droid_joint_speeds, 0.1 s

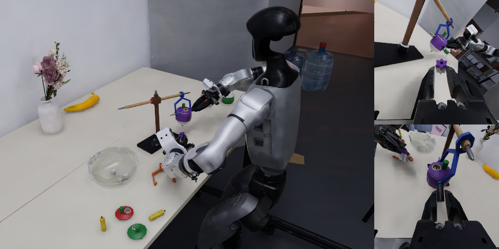R joints -34 -66 44 -15 41 9 23, 303 -67 107, 46 76 -46, 89 -39 25, 14. L joints -22 70 -58 4 -91 -13 -50, 253 111 91, 42 -90 -8, -71 -39 59, 21. Camera -264 889 718, 46 -72 -52, -84 -54 0

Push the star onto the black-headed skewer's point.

[0.00, 0.00, 0.00, 0.00, 0.00, 0.00, 0.00, 1.00, -0.29, -0.27, 0.03, 0.36, -0.56, 0.62, -0.13, 0.91]
